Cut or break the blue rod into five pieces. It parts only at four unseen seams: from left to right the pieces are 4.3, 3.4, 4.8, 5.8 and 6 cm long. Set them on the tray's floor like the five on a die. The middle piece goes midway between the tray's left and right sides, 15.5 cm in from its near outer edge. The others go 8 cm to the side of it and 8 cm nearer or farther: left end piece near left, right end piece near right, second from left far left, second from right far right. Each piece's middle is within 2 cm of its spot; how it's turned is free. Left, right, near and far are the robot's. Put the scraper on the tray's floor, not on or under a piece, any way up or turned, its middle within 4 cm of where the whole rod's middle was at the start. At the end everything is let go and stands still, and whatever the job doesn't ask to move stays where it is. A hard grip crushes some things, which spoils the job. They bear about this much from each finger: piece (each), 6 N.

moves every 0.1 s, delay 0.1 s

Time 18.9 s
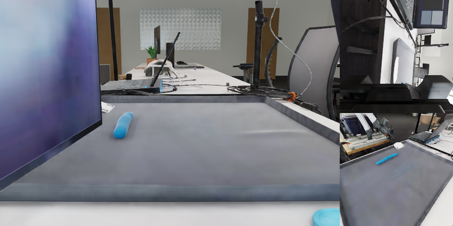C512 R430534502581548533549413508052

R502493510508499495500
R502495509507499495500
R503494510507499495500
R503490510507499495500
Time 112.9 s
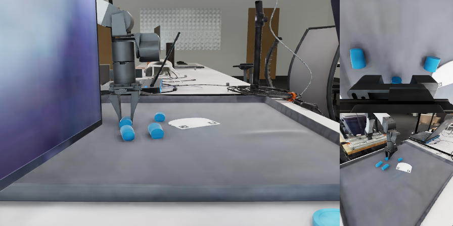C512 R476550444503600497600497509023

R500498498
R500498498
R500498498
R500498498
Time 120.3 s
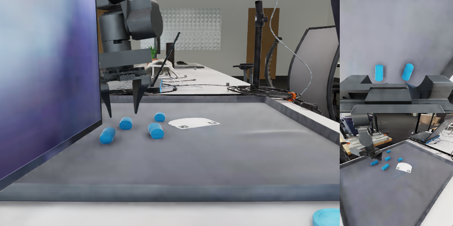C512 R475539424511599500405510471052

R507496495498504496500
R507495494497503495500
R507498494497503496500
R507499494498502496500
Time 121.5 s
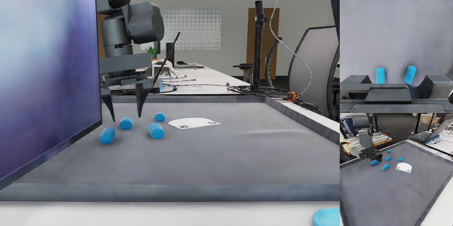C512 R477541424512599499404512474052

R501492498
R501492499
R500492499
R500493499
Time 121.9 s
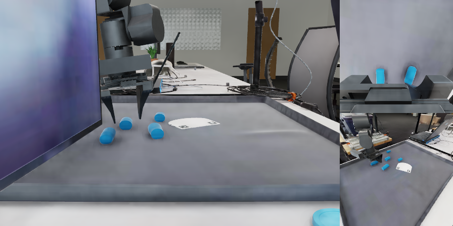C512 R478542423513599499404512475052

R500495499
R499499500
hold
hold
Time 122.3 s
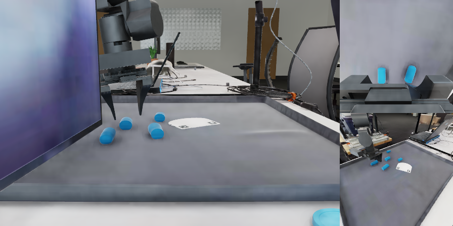C512 R478540423514599498404513475052

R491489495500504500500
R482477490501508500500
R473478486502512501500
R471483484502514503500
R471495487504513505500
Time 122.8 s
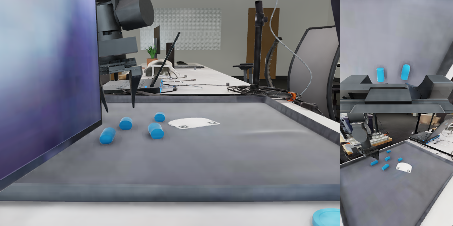C512 R473534420515599497403514483052

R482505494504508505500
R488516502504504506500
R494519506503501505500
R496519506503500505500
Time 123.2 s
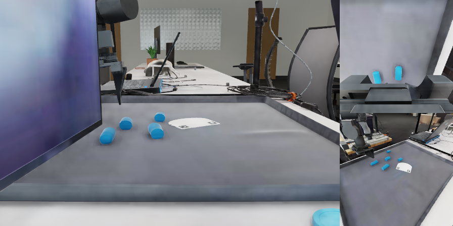C512 R468533416512599497401512492052

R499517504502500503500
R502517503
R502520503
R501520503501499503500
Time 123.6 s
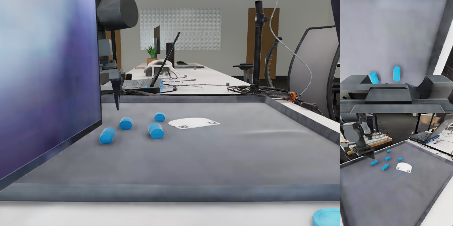C512 R467536416510599498401510493052

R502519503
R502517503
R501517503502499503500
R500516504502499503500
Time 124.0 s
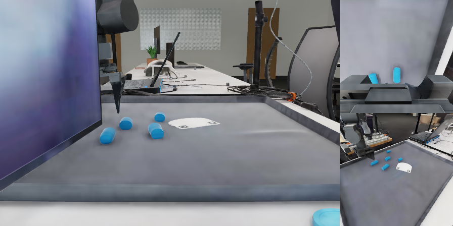C512 R467537416510599498401510493052

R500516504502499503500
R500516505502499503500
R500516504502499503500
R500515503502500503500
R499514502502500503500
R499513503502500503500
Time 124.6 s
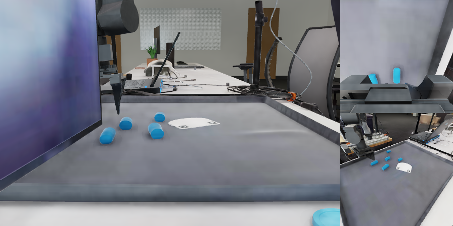C512 R467538416510599498401510493052

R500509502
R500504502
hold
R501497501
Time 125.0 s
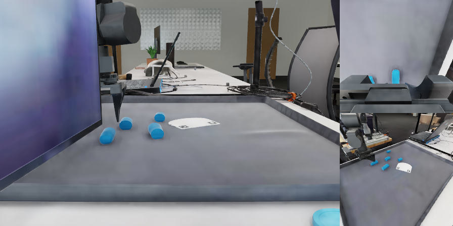C512 R467541416507600500400507493052

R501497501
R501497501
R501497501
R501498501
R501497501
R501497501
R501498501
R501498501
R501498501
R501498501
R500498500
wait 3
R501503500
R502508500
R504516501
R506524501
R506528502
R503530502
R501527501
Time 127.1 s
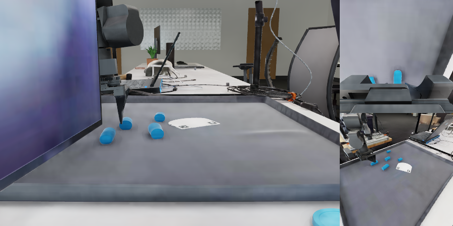C512 R469543417508600499401508493052

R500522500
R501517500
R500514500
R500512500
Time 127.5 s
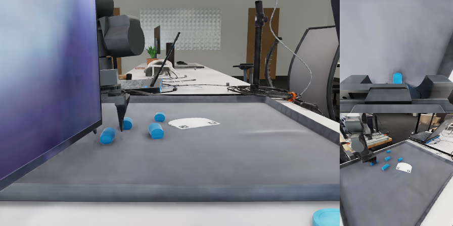C512 R469547417508600499401508493052

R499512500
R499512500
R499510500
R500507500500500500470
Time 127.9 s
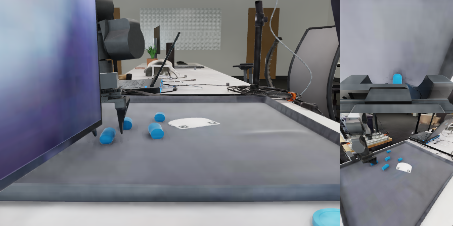C512 R469548417508600499401508493052

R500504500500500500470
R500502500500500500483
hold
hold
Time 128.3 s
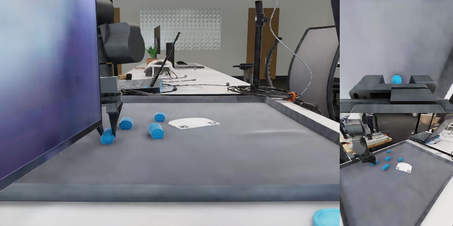C512 R469550417508600499401508493021

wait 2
R500490500
R499480500500500499500
R497462502499500497500
R494446503499500497500
R482445512
R472446519499500497500
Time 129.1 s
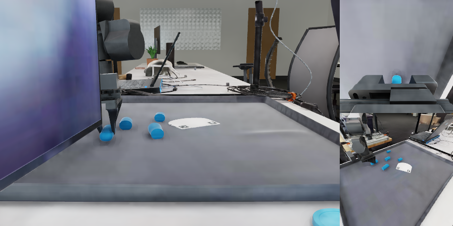C512 R468547418507600500400507493022

R472455519
R474474520499500499500
R478491519500500500500
R477500519
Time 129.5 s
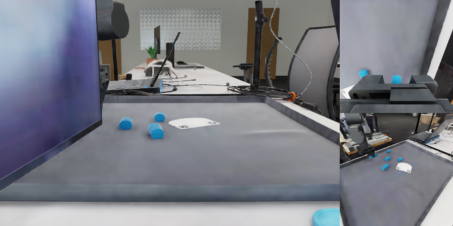C512 R459539423506600500400506494022

R488502511500500499500
R500498502498500496500
R508495497496500494500
R507496498497500494500
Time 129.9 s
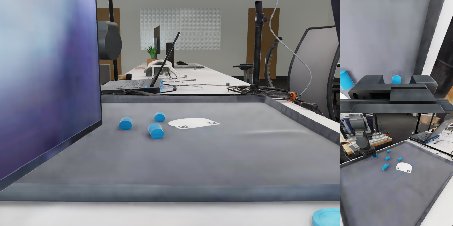C512 R452546428499600504400499493022

R504498500498500496500
R502497501498500497500
R503495500498500497500
R503496500498500497500
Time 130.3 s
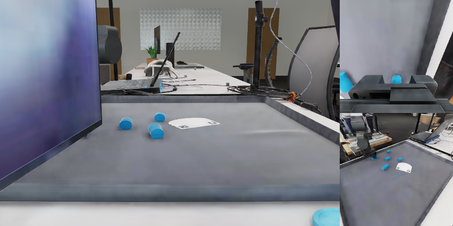C512 R453548428500600503400500494022

R503498499498500497500
R503500499499500497500
R503498499
R503496499
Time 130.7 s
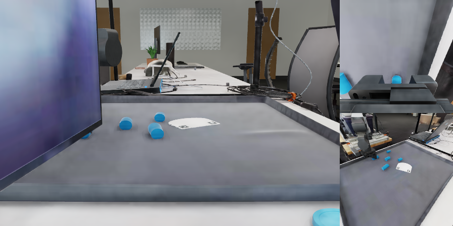C512 R453550428501600503400501494022

R502496499
R502496499
R502496499
R502495499
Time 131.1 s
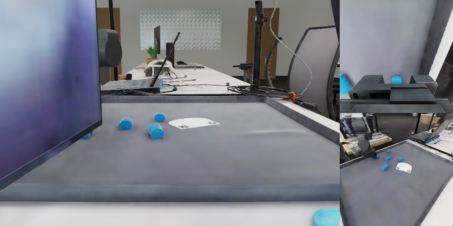C512 R453550428501600503400501494022

R502494499
R502494499
R502494499
R502494499
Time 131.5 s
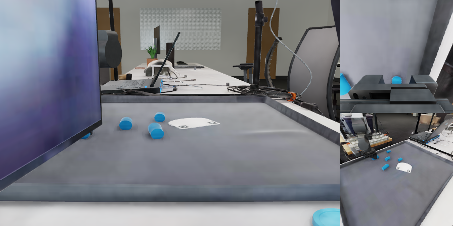C512 R453550428501600503400502494022

R502494499
R502494499
R502494499
R501495499
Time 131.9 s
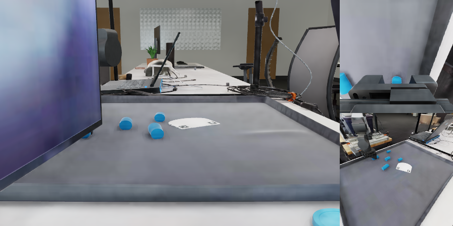C512 R454550428502600502400502494022

R499497500
R499498500
R499498500
hold
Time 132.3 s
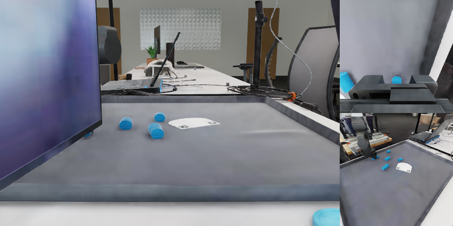C512 R454549427504600502400504494022

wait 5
R499499500500500501523
R499499500500500501523
R499499500500500501512
hold
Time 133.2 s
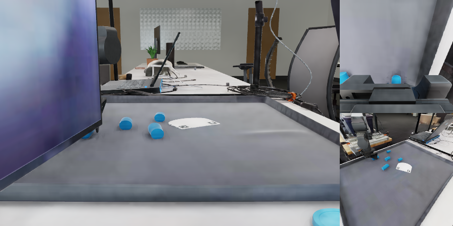C512 R454549428503600502400503494047

hold
hold
hold
R500490500500500499500
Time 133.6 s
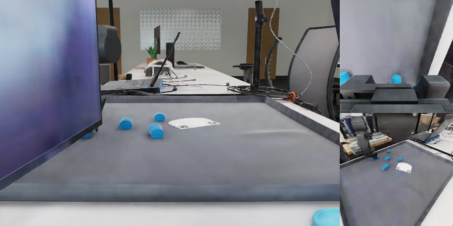C512 R454549427503600502400503494044

R500479500499500498500
R499460501
R498444501499500497500
R488437505
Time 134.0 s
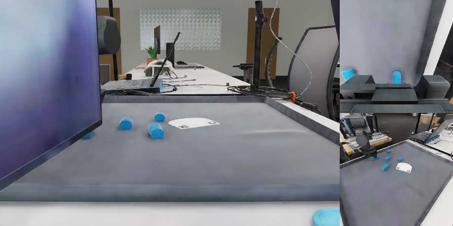C512 R454545427503600502400504494044

R476439510
R471462512502500504500
R474483509503500506500
R481499506503500507500
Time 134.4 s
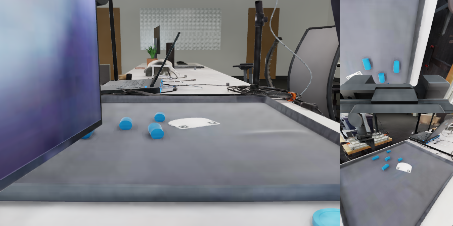C512 R451523429509600499401509493044

R485505504503500507500
R489505503502500505500
R492505501502500504500
R494505500501500503500
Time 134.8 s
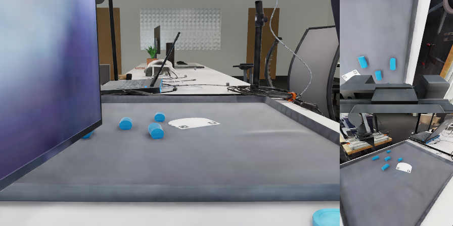C512 R448522430505600501400505494044

R495505500
R496505500
R496505499
R497505499
R497505500
R497505501
R497505501
R498505500
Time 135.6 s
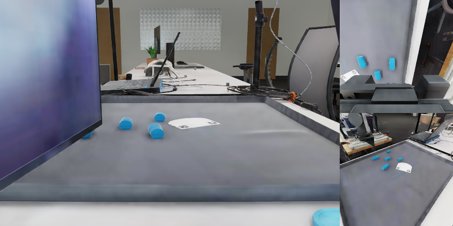C512 R447522431504600501400504494044

R499503500
R500502500
R500502500
R499502499
R500502499
R500502499
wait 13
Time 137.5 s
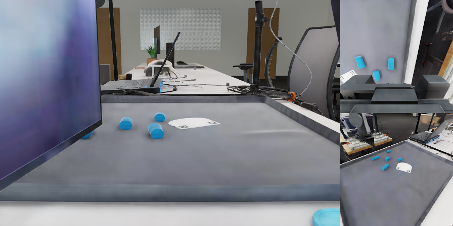C512 R446523431503600501400503494044

hold
hold
hold
hold
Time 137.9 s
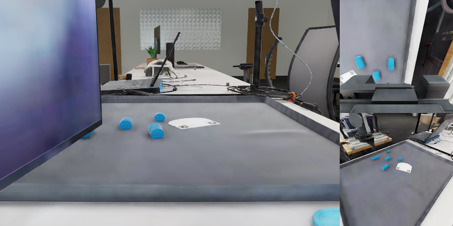C512 R446523431503600502400503494044

done
